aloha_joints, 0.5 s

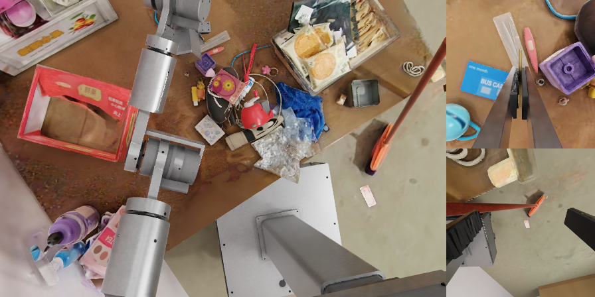R joints 121 -61 -71 -101 9 140 -9, 412 -525 82, -3 0 -100, 2 -100 -1, 96. L joints 25 89 -72 -36 -27 95 64, 654 236 59, -1 -30 -95, -100 4 0, 3. Camera 342 293 960, 0 -8 -100, -16 -98 8
[0.436, 1.559, -1.254, -0.621, -0.464, 1.653, 1.114, 0.04, 2.112, -1.062, -1.238, -1.769, 0.158, 2.452, -0.152, 1.00]

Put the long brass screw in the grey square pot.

[0.428, 1.560, -1.253, -0.633, -0.468, 1.669, 1.103, 0.00, 2.112, -1.062, -1.238, -1.769, 0.158, 2.452, -0.152, 1.00]
